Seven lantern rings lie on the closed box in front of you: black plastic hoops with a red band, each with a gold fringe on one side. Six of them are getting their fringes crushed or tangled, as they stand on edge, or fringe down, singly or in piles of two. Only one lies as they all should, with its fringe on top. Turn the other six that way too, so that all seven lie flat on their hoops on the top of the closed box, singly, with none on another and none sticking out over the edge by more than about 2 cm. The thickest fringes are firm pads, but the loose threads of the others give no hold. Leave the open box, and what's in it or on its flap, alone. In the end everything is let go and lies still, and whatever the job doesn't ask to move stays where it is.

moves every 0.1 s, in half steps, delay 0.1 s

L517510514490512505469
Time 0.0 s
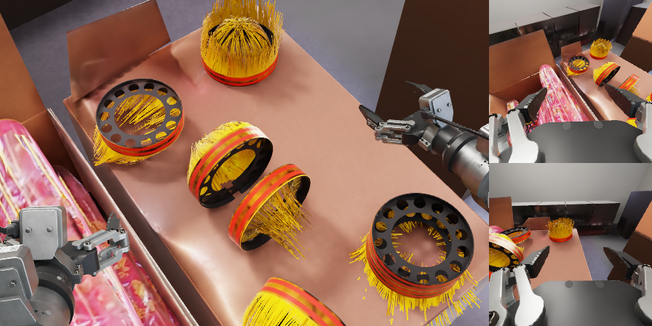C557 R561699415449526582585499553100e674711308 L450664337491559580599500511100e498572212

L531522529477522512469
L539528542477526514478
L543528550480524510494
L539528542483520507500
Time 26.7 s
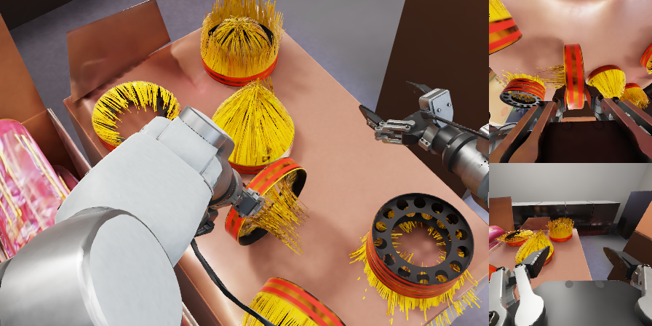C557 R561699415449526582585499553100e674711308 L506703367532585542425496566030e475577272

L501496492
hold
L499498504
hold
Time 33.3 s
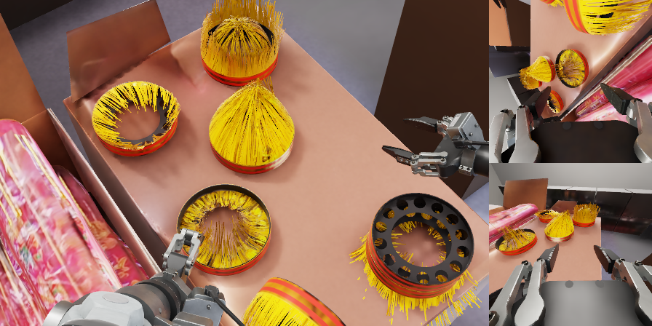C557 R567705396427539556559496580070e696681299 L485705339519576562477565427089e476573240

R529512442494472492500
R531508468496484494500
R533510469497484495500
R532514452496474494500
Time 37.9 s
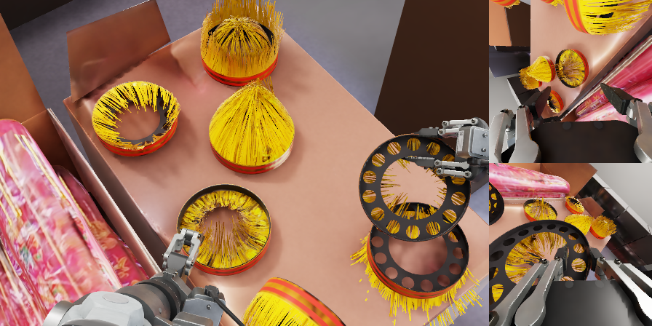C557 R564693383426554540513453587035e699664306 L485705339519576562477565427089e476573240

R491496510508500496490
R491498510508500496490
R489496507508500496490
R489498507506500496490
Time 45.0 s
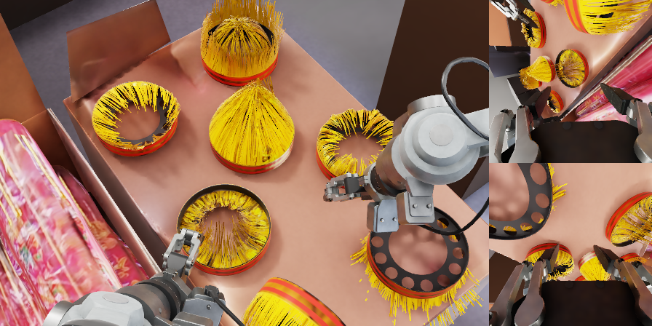C557 R545720374471592525405475485069e651624363 L485705339519576562477565427089e476573240

R510498503468500521500
R508500501467500523500
R507498504467502523500
R508500501464500520500
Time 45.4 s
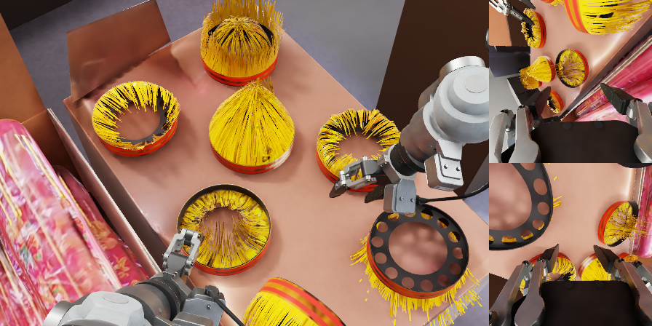C557 R547720372456590503410457491069e664631358 L485705339519576562477565427089e476573240

R504500508459542510500
R503502511452586499500
R504502501449594494500
R505502497447592494500e506494494
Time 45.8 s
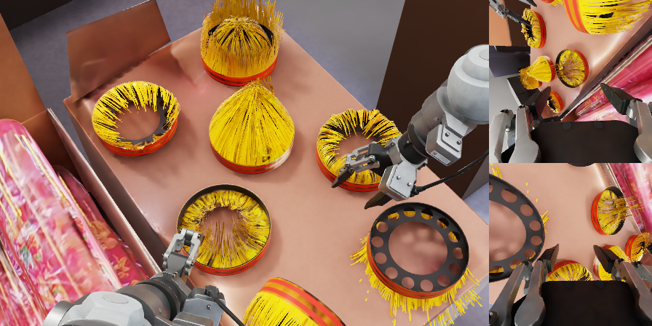C557 R547720374452588496422460549069e669634355 L485705339519576562477565427089e476573240

R514498496455550504500e519504485
R531500495464510514500
R546502506465502516500
R551504506463500516500
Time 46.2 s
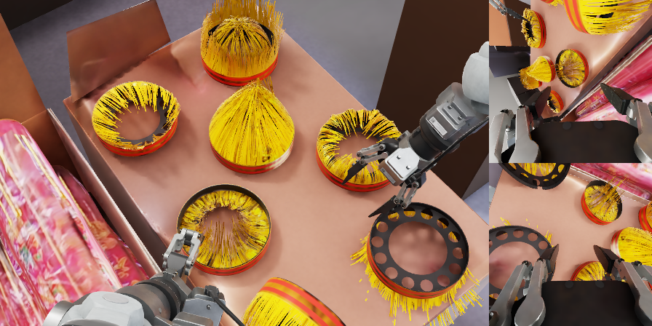C557 R551719371445581479436475573069e673637352 L485705339519576562477565427089e476573240

R553506511463500516500
R551508512467500512500
R534508511479502508500
R525506508483502507500
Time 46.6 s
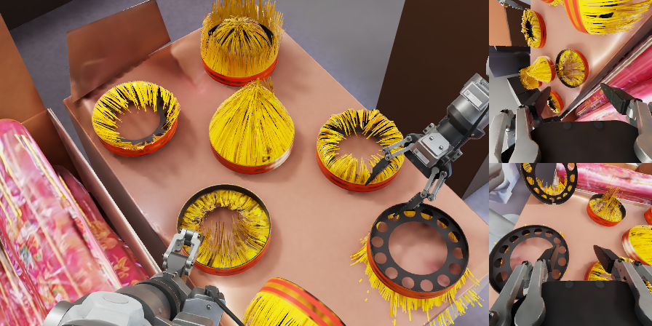C557 R560719372438569462438486577069e676641350 L485705339519576562477565427089e476573240

R525504500483498507500
R526508504484498505500
R520506504486500504500
R516506503489500503500
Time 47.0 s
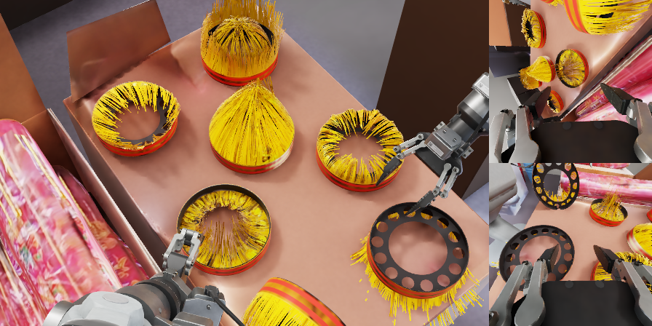C557 R565719372436561454437492577069e675643351 L485705339519576562477565427089e476573240

R515504499484498505500
R512504495479498506500
R514510496479498506500e477500520
R511508497484498505500e479496519
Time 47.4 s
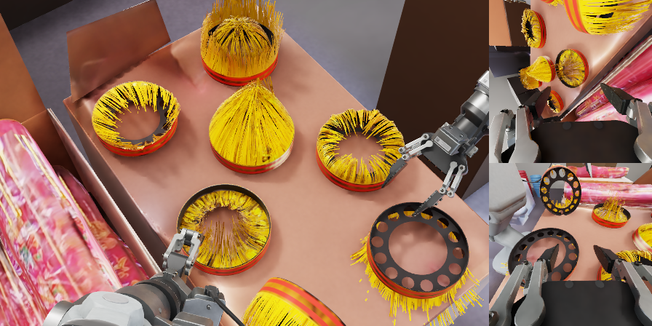C557 R567719370434551445435499576069e673645353 L485705339519576562477565427089e476573240

R510508501494500500500
R503502505
hold
hold
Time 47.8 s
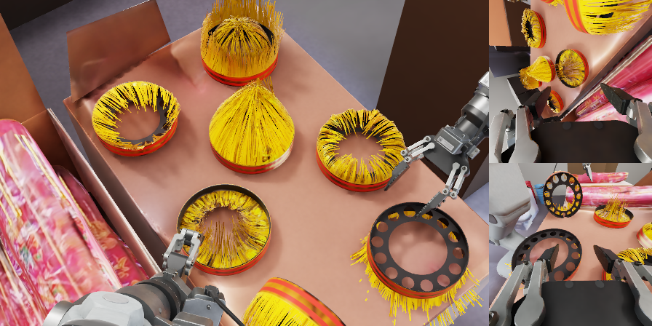C557 R568720370434549443435501576069e671645355 L485705339519576562477565427089e476573240

R492520493
R483542482
R481554473501498498500
R481554475
R483540480
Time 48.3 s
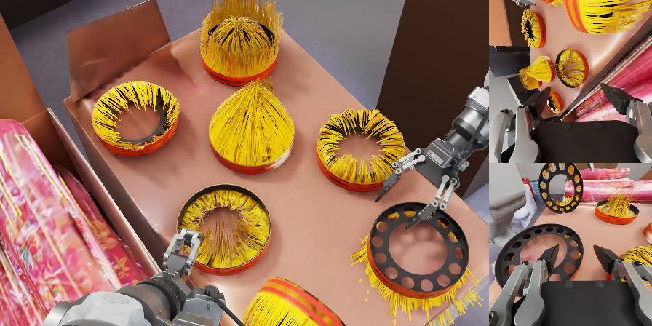C557 R564729368434550444436500577069e669646357 L485705339519576562477565427089e476573240

R491534482
R497518491501500498460e489496507
R499508496501500498460e492494506
R498498499500498500460
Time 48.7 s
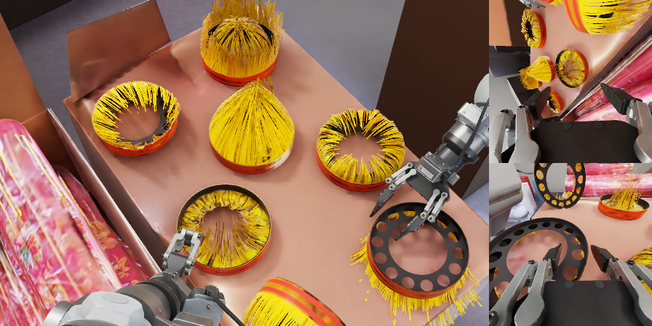C557 R563733365434551444435501576041e667647358 L485705339519576562477565427089e476573240

R498500499500500500474
R501502503500500500477
R502502501500500500477
R500502500500500500477
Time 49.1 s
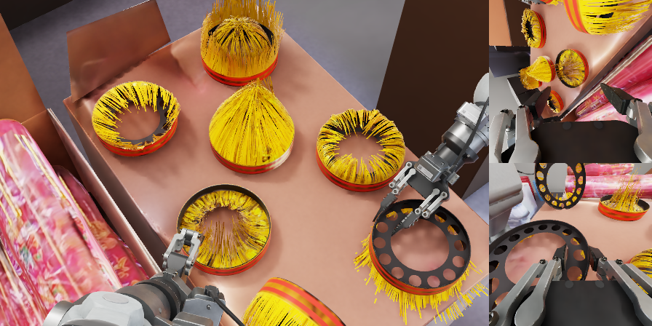C557 R563733365434550444435500576038e668646358 L485705339519576562477565427089e476573240

R496488494
R493476489
R484454484511508510490
R478440483521516519490
R476424471524518523490
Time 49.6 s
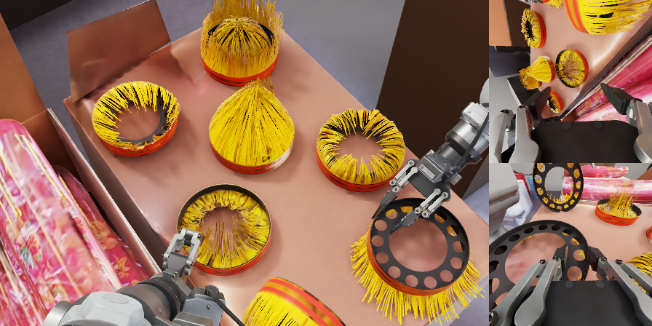C557 R561727364428551453441491580038e675645351 L485705339519576562477565427089e476573240

R469420465526518523490
R467418460528518524490
R466422455527518521490
R473444460520512515490
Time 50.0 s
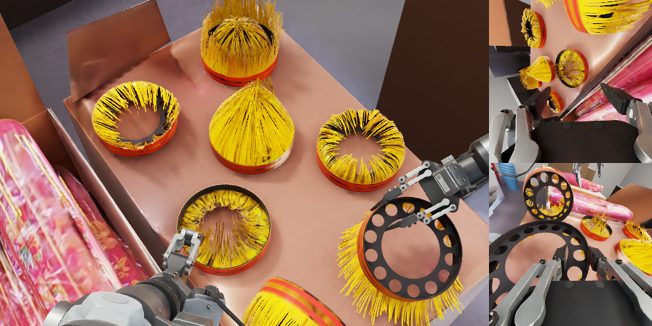C557 R555713360415547475457467584038e688646335 L485705339519576562477565427089e476573240

R481468469513506511490
R488484479508506507490
R490488484507506504490
R491488482507504504490
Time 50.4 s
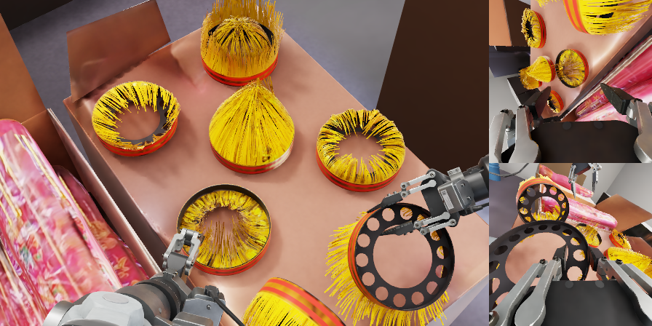C557 R552709356412544484464457583038e694649326 L485705339519576562477565427089e476573240

R490488484509504505490
R492492485507504504490
R497496489
R500498494
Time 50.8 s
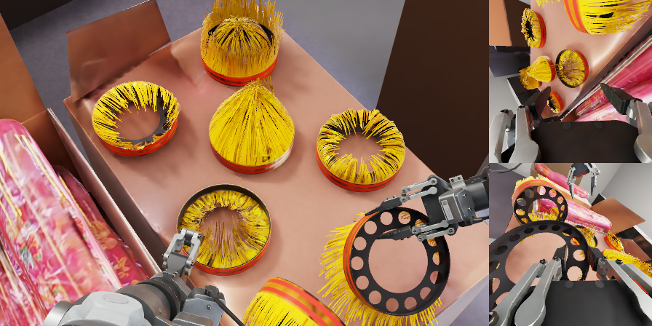C557 R551707354410542488467452582038e695650323 L485705339519576562477565427089e476573240

hold
hold
R499498497536484505490
R499498497573466509490
R499494497582460512490
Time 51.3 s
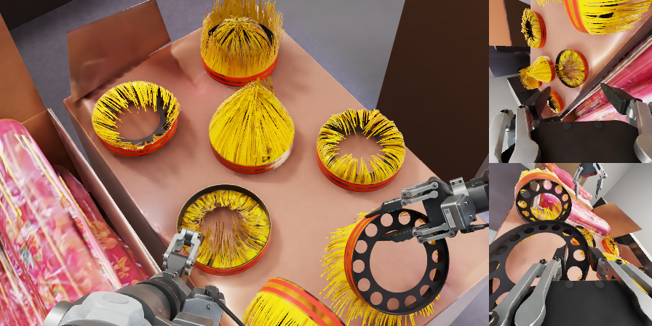C557 R551708353410543489460432561038e695650322 L485705339519576562477565427089e476573240

R496492499582460512490
R497494497582460512490
R500498500585460511490
R503504503584462508490
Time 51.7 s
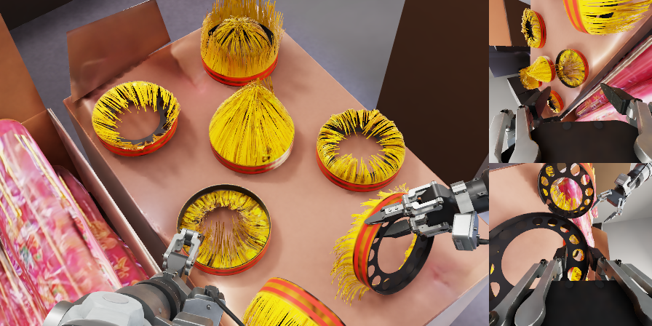C557 R551706352410541487459409496036e695650322 L485705339519576562477565427089e476573240

R504506508584464508490
R500500500500500500490
R500500500500500500490
R502502501510496501490
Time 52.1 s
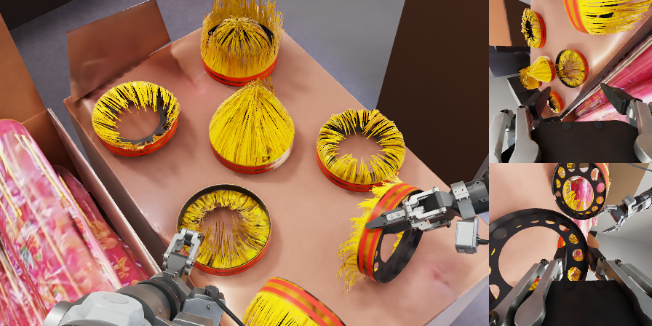C557 R551707352410542488461410480036e695650322 L485705339519576562477565427089e476573240

hold
hold
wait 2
R498486499513492504490
R499472497529486509490
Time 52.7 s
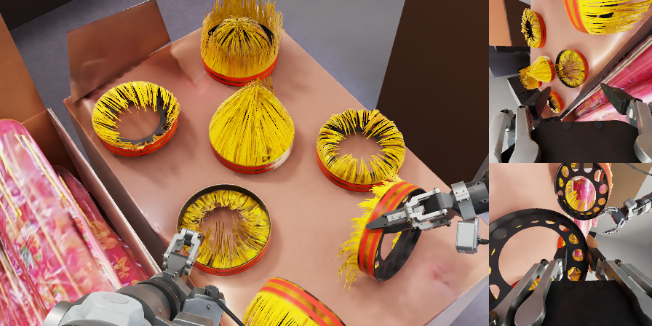C557 R551705352409541488465411470036e696650321 L485705339519576562477565427089e476573240

R496462494534484511490
R494462486534484511490
R495476490563474514490
R497488497589464516490
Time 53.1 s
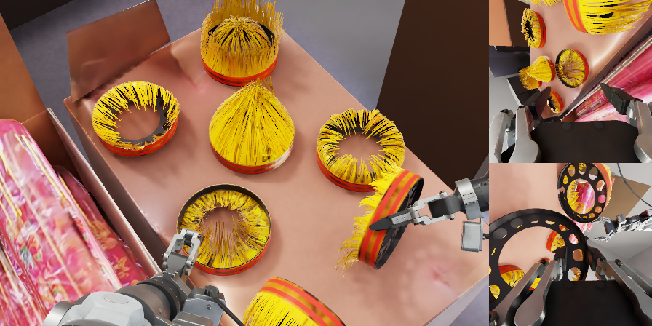C557 R550701351408538488476423441036e697651319 L485705339519576562477565427089e476573240

R499494497598458515490
R499496497598460515490
R490510478568472518490
R483524455538482520490
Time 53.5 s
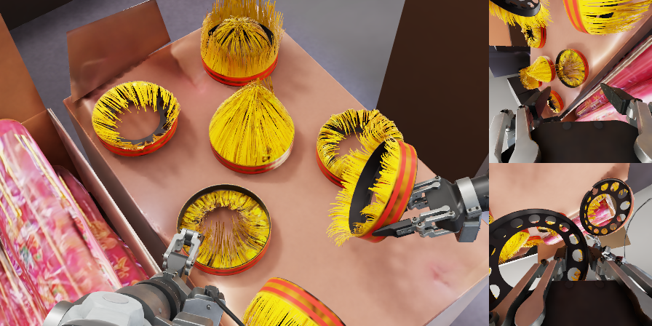C557 R549700350407535488504477403036e697652318 L485705339519576562477565427089e476573240

R486544451520488517490
R491548463513492511490
R493546475510494507490
R495536484508496507490
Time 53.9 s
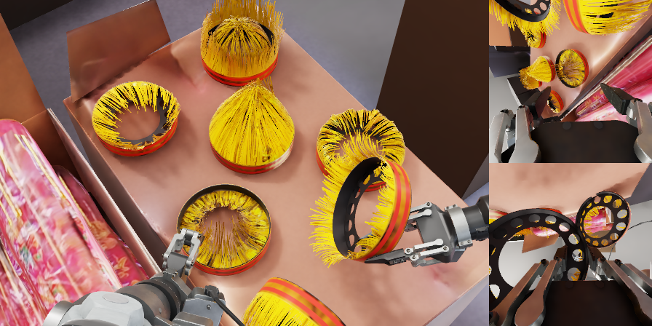C557 R547708342405527485513492401036e696651320 L485705339519576562477565427089e476573240

R497530489507496504490
R499524491509496505490
R499520496510498507490
R501520498508498507490
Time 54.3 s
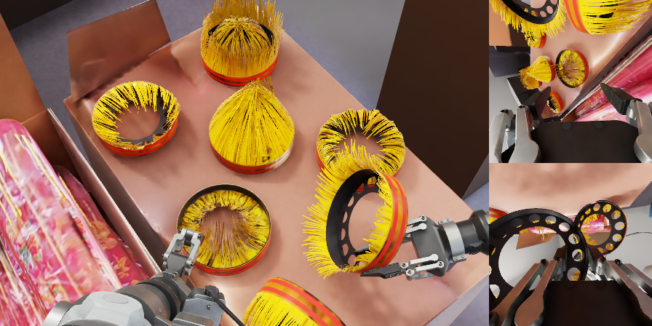C557 R546713340404523484516500401036e694650325 L485705339519576562477565427089e476573240

R501520498509498505490
R500518500509498505490
R499518497508496507490
R500514500505498504490
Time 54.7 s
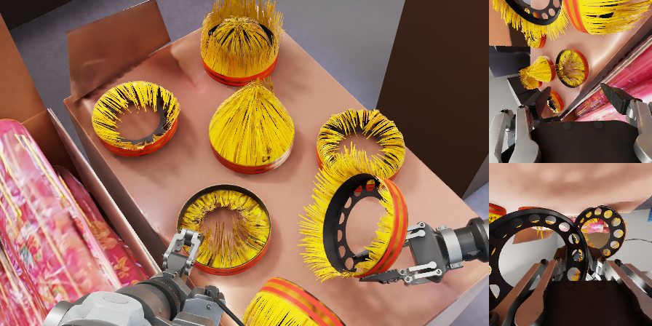C557 R546716339403519483518507402036e693650328 L485705339519576562477565427089e476573240

R501510503
hold
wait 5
R500518500
R500536500
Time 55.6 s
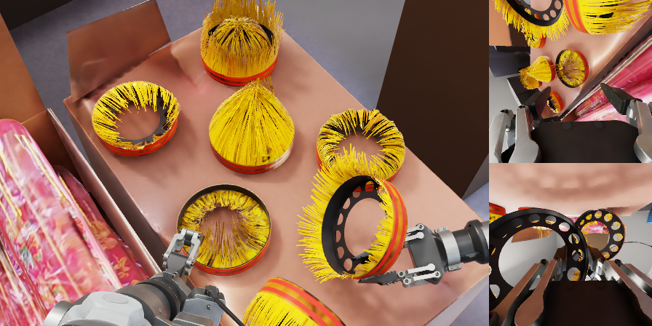C557 R546718340403519484518508402036e691650331 L485705339519576562477565427089e476573240

R503540499
R503532499
R500518500500500500535
R500510500500500500535
